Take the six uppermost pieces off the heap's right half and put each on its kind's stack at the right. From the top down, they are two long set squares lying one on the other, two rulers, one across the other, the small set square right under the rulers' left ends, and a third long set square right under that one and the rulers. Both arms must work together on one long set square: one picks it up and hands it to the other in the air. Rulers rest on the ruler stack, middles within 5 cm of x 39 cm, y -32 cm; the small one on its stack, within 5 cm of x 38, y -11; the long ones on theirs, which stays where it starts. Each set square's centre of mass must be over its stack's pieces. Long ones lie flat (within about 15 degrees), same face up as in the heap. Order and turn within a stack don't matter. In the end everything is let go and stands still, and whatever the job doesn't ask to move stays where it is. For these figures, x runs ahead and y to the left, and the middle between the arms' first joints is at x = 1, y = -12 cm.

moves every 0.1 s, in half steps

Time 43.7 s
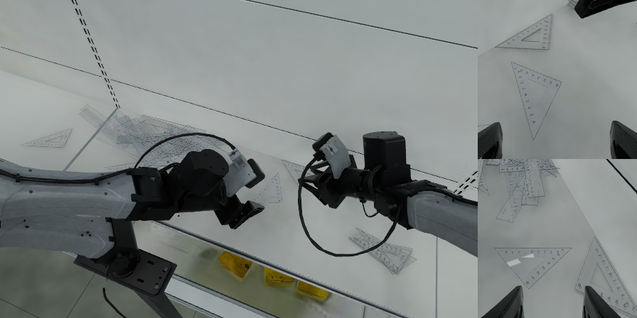C555 R537657348439560552567504574043 L507659337571561535545499411075

R447496545503500497500 L452494525499486498500
R438496550 L442500527498484501500
R421496555503496497500 L432498529499482498500
R443500540 L458496519501490497500
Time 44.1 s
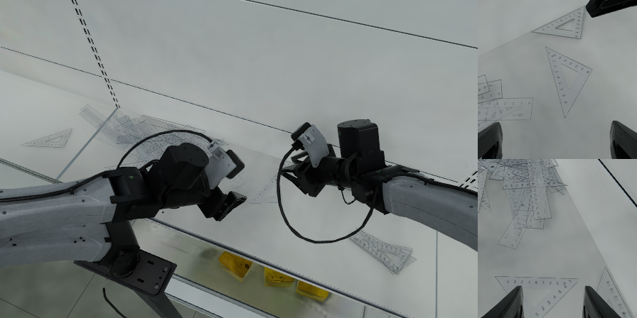C555 R525656355437559551565504576043 L496658342566561544556498417075

R445502541501500497500 L457496517502492499500
R438504544501500497500 L449500518498492501500
R419504551501496497500 L437500525499488503500
R439506537 L461494515
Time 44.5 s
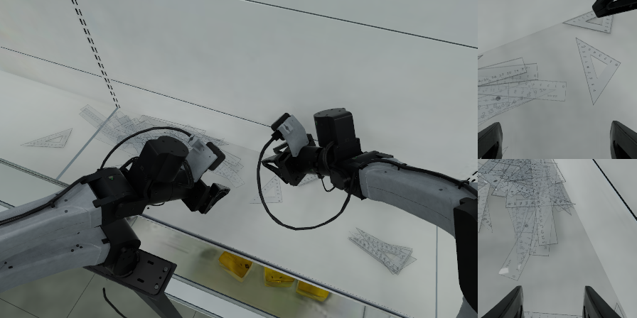C555 R517656360436559549563504578043 L487658346561562549563498423075

R440504539 L464496512504498499500
R435504543501498497500 L454500514500496500500
R419504549 L442500521500492500500
R439508535 L464498512
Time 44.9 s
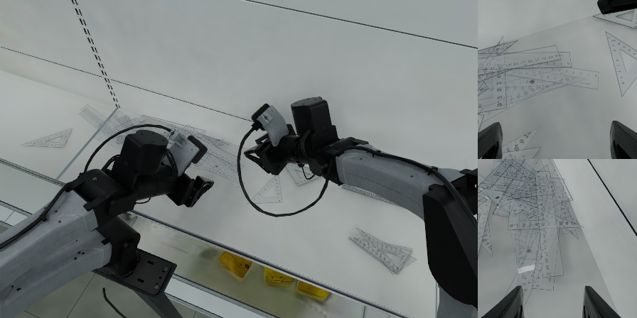C555 R506655366434559547560504580043 L477658351556563554571498430075

R439508535501498497500 L470494510504502499500
R433506542501498497500 L461496511502500499500
R419506549503496497500 L447494519503494501500
R435510532 L468490513
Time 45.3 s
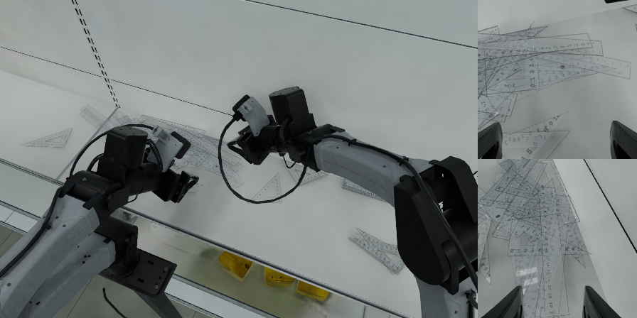C555 R496655372432559545558504582043 L468660354550565557577497436075

R435512532503496497500 L473482513507504497500
R431510538 L466480518507502497500
R418510548503496497500 L453480523506498500500
R436514530 L474476517508504499500
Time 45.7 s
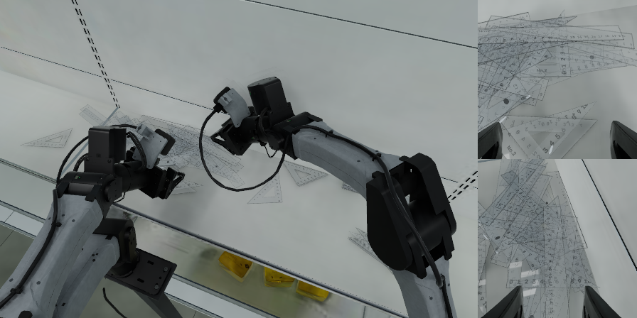C555 R486655378431559542555504583043 L459661356545567559582496442075

R440524528 L471472520511504500500
R445528530501500497500 L465470525511502500500
R443534531501500497500 L457472528509498501500
R459534516 L480472519509504501500
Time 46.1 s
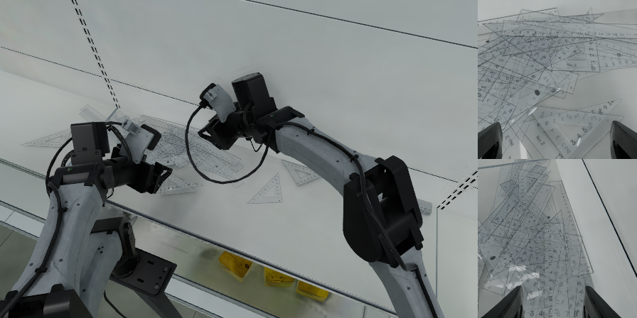C555 R478657383430559541554505584043 L451661359541568561585497447075

R468536513 L485472517511506500500
R473534513 L485472517511504500500
R474536515 L481474518508502499500
R476542510 L486472519509504501500
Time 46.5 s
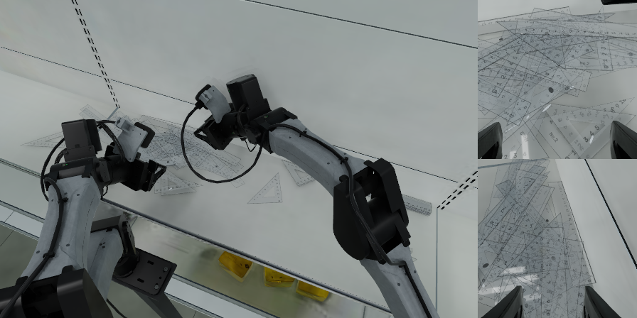C555 R476660385430558541553504584043 L448660360539568562586497449075

R477542507 L488472518511504500500
R480532504 L493472516511504500500
R482528503 L493474516511504500500
R482526503 L490474517511502500500
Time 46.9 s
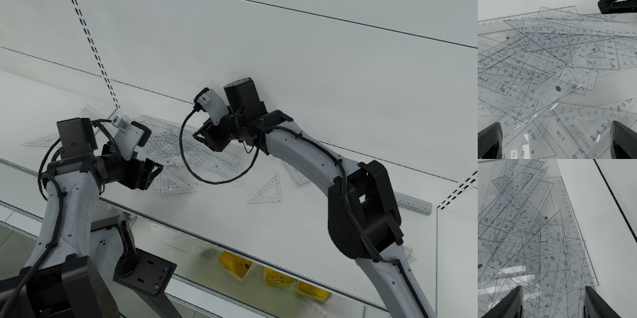C555 R475663386430559541554505584043 L446660361539568562586497449075

R481528506 L486472519511502500500
R483532505 L488470518511502500500
R483530500 L494470517511504500500
R485526500 L500472515511504500500
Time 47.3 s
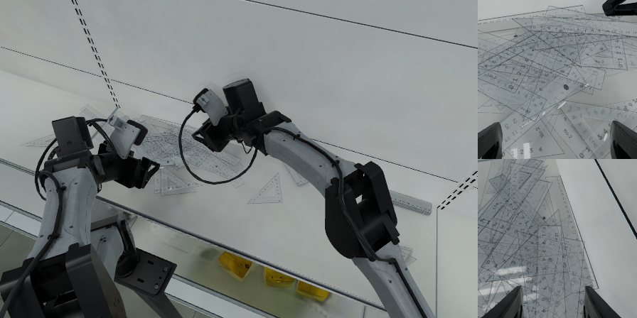C555 R474664387430558541554505584043 L444660362538568563587497451075

R485520500 L501474513511504500500
R485520500 L499472513511504500500
R486520497 L499472513511504500500
R486524497 L501478513508504499500
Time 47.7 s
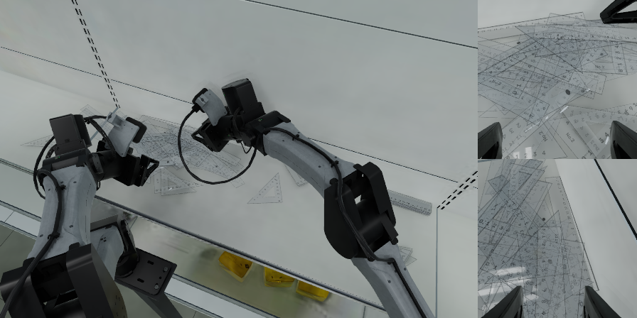C555 R474665387430559542554504584043 L444658363538566564587498450075

R488520496 L503488507506502500500
R494512500 L501494502
hold
R504494505
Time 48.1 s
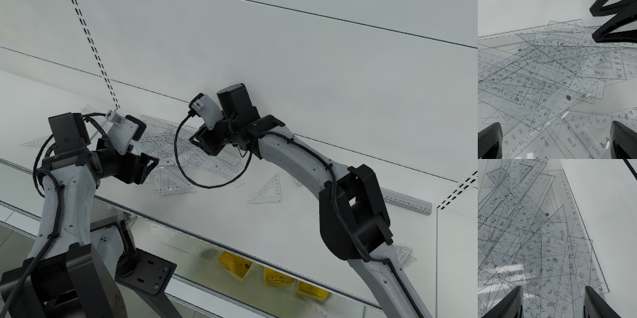C555 R472667386431560542554503584043 L444657363539565565586499449075

R503496503
hold
R503498501
hold
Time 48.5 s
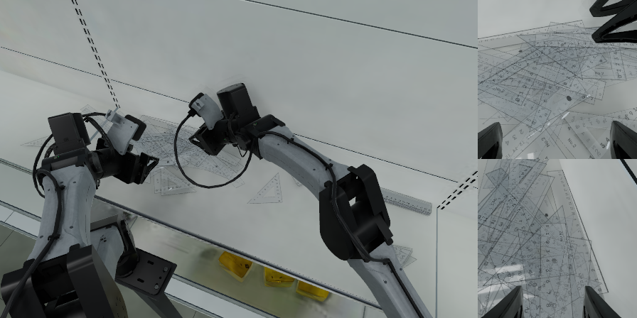C555 R472667386431560542554503584043 L444657363539565566586500449075

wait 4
R500504500
R500510500501502502500
R502516499
R505528496498504501500
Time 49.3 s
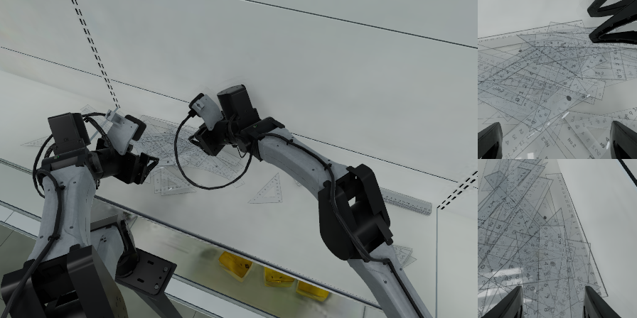C555 R472668387431558543554503584043 L444657363539565566586499449075

R505518496
R506514498
R504508500500504500500
R504508499
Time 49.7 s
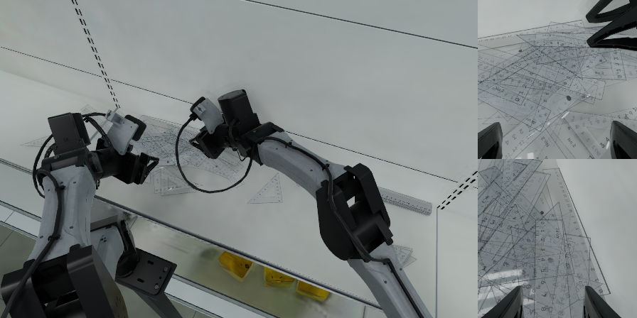C555 R472671387431557544556503583043 L444657363539565565586499449075

R505514496
R505512496
R504506499
R503508497
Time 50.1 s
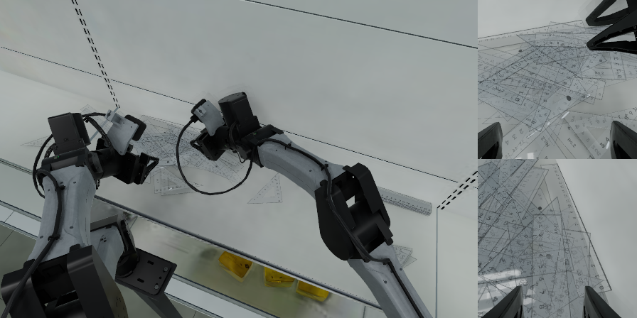C555 R472672387431557545556503583043 L444657363539565565586499449075

R503512497
R503514497
R505516496
R504520494
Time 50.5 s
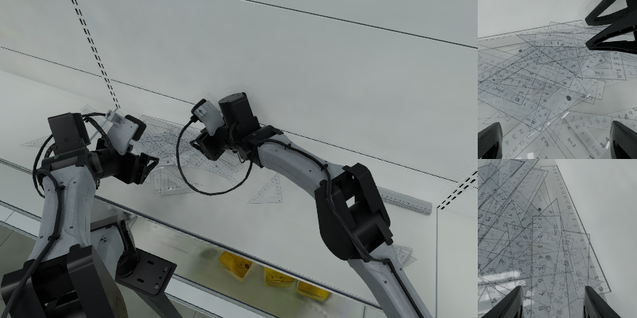C555 R472672387431556545556503583043 L444657363539565565586499449075

R504522494
R505518496
R505516496
R505518496
R504516494
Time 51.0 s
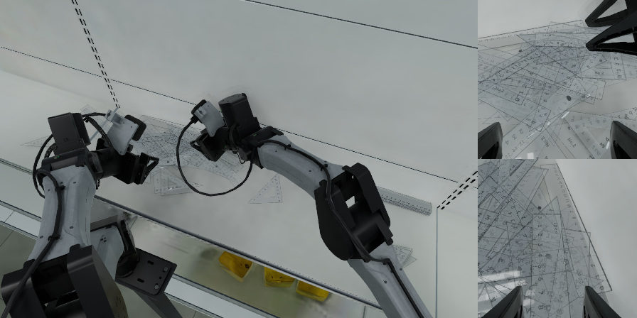C555 R472673387431557545556503583043 L444657363539565565586499449075

R504516494
R503514497
R500504500
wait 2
R500500500500500500495
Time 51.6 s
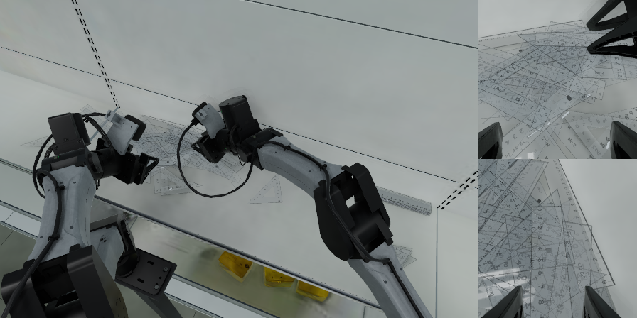C555 R473675387432557545557503582042 L444657363539565566586499449075

R500498500500500500495
R499498498498500501494
R499498498498500501494
R499498498498500501494
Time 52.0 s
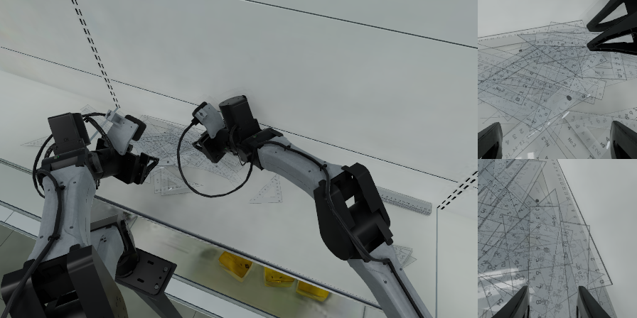C555 R473675387432558545557503582033 L444657363539565566586499449075

R499498498498500501494
R499498496498500501494
R497498497498498501494
R497498497500498500494
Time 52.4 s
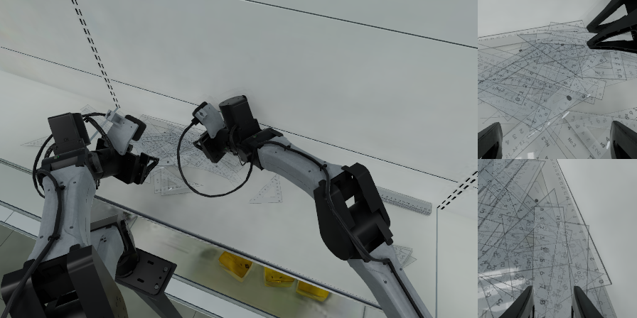C555 R473675387432558545557503582028 L444657363539565566586499449075

R497496497500498500495
R497498497500498500495
R497496497500498500507
R497498499
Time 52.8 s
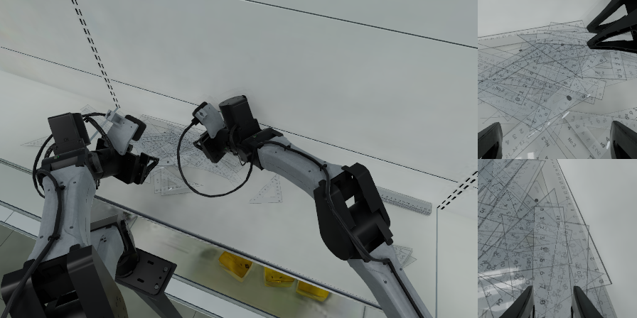C555 R473675387432558545557503582028 L444657363539565566586499449075

R497496499
R497496499
R497496499
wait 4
R496450506509500505500
R492404512515500511500
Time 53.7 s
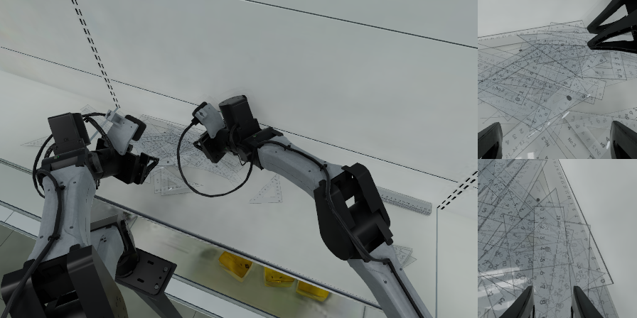C555 R473675387432558545557504582028 L444657363539565566586499449075

R493390505512500508500
R495380498509500505500
R504378490509500505500
R510382483513500506500
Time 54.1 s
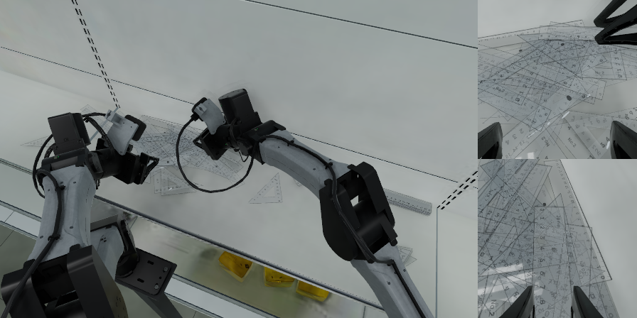C555 R474668385432560543557505582028 L444657363539565565586499449075

R535402469514500503500
R557432460514500499500
R568454460513500495500
R578464469519498493500
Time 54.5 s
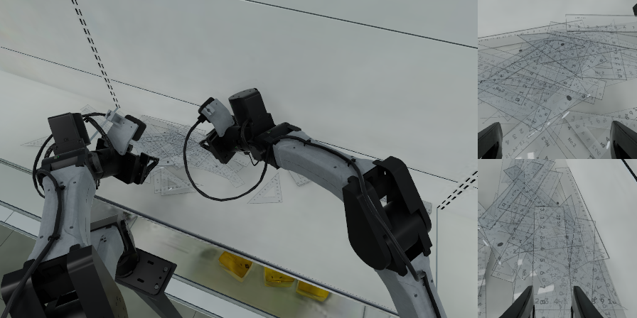C555 R480662376432559543555502584028 L444657363539565565586499449075

R589466480522498491500
R603464487526500490500
R579462499523502493500
R576462496524500495500
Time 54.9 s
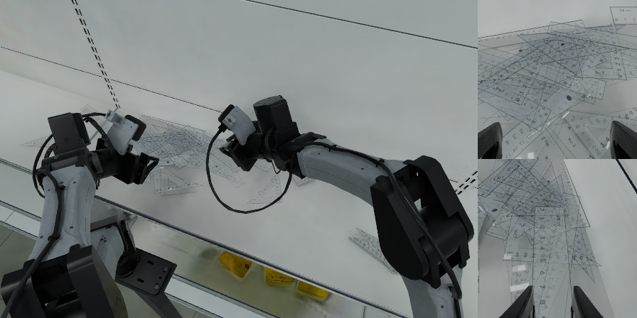C555 R492661372434559547554493584028 L444657363539565565586499449075

R579466488526498494500
R594472482524498490500
R574470492520500492500
R572468493523498493500
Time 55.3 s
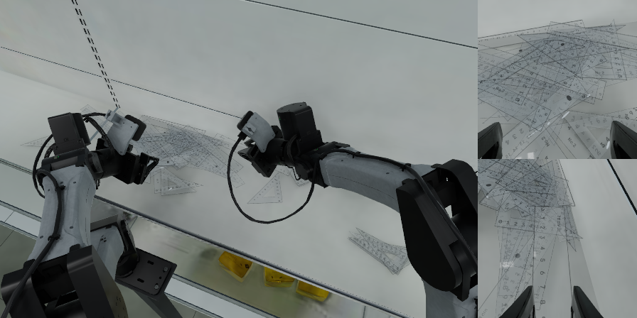C555 R503660369436558550552484584028 L444657363539565565586499449075

R578470484525496492500
R593474478524498490500
R574472490521500494500
R571472489523498493500
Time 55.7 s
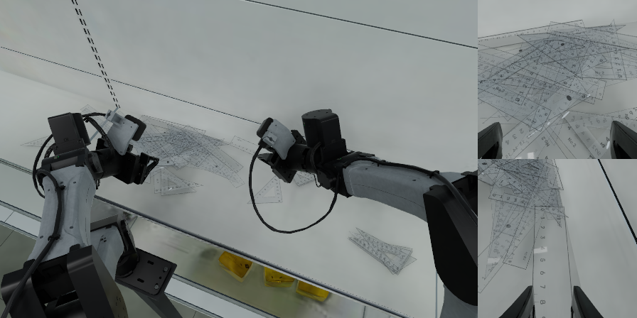C555 R514660366437556554550476583028 L444657363539565565586499449075

R577476482525496492500
R594480476524496490500
R572478486520498492500
R569476484522498491500
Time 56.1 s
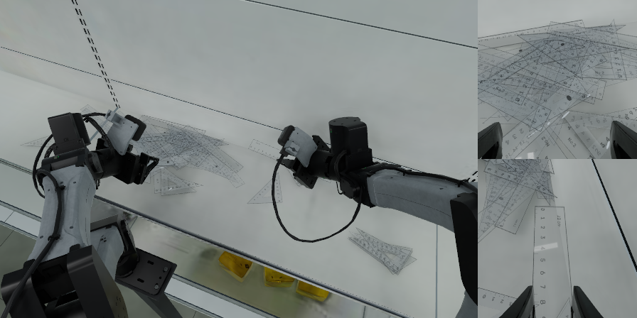C555 R525659363438554557547467582028 L444657363539565565586499449075

R571478478524496490500
R590482473524496490500
R569480485520498492500
R568482482520496492500
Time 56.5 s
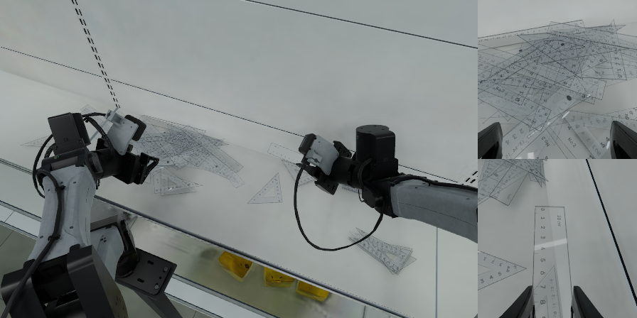C555 R537659360440552561545459580028 L444657363539565565586499449075

R570482476522494491500
R590484471524496490500
R565484479522496491500
R562484478522494491500
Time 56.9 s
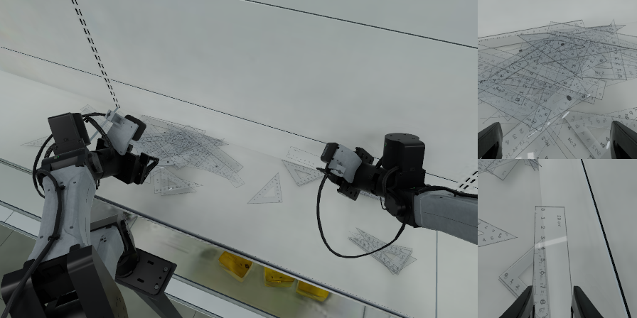C555 R547658357441549564543452577028 L444657363539565565586499449075

R569486473522494489500
R587488470523496489500
R562486478522496491500
R559486475522494491500
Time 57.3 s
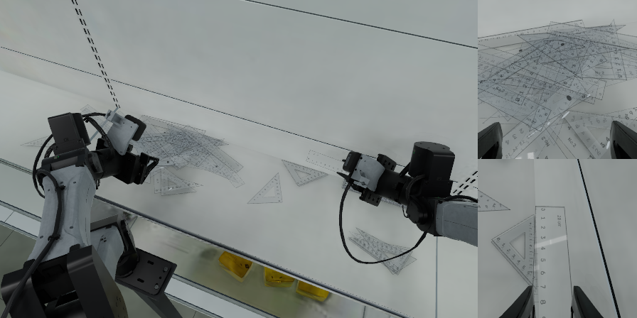C555 R559658354442546567539444573028 L444657363539565565586499449075

R565488470522494489500
R584488467523494489500
R559488475520494490500
R554500474518492491500
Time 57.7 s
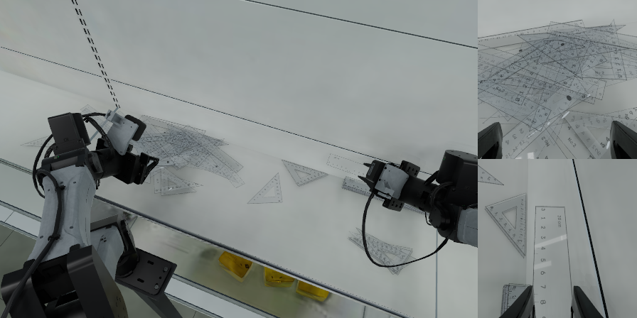C555 R570657351443543570536436568028 L444657363539565565586499449075

R552508473516492492500
R559514475514496492500
R543526479509496494500
R528538484505496496500
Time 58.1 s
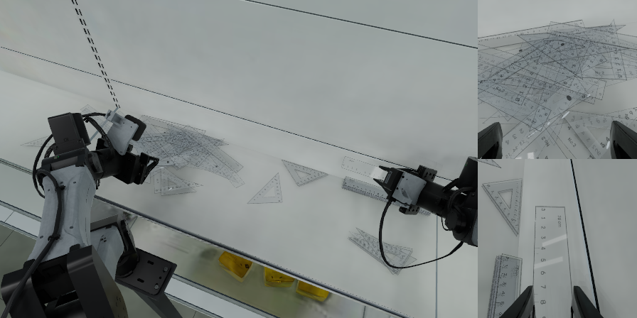C555 R579658349443540572532430564028 L444657363539565565586499449075

R523542487
R519536488
R517530489
R515524490
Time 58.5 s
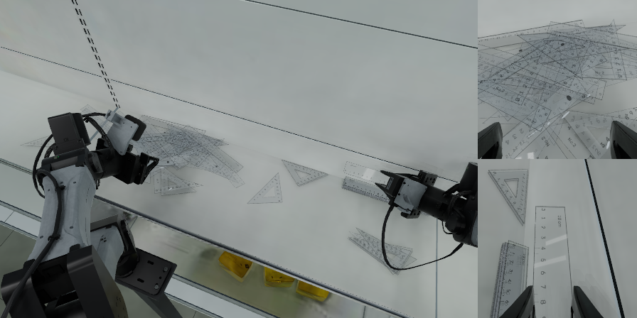C555 R581662349442540571531430564028 L444657363539565565586499449075

R515524490
R516524492
R516526492
R516524492
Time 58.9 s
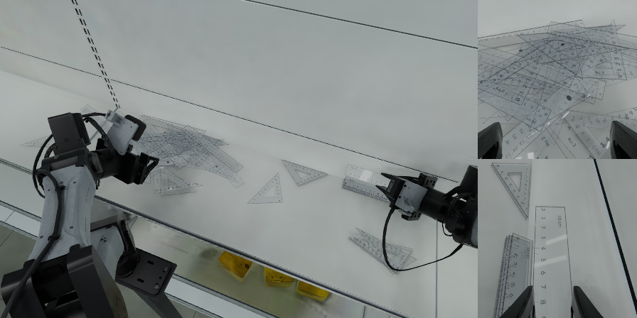C555 R582665349442540571530430564028 L444657363539565565586499449075

R514518492
R512512493
R510510494
R510510494
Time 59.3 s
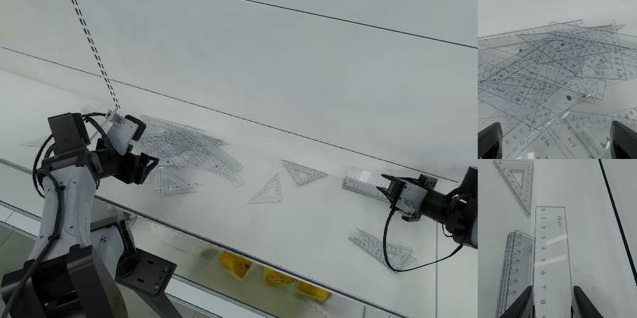C555 R582665349442540571530430565028 L444657363539565565586499449075

R510510494
R510508494
R506510493
R502508493
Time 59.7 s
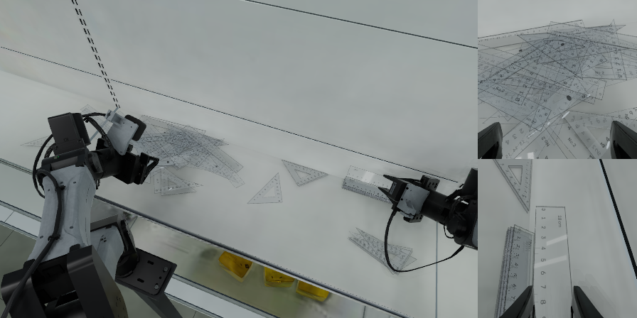C555 R583666348442540572531429564028 L444657363539565565586499449075

R500506496
hold
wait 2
R499506496
R499512496
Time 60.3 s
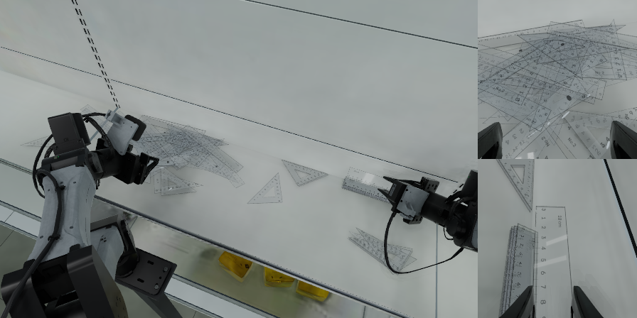C555 R583667348443540572531429564028 L444657363539565565586499449075

R499516498
R501518502
R501514502
R501514504502498499500
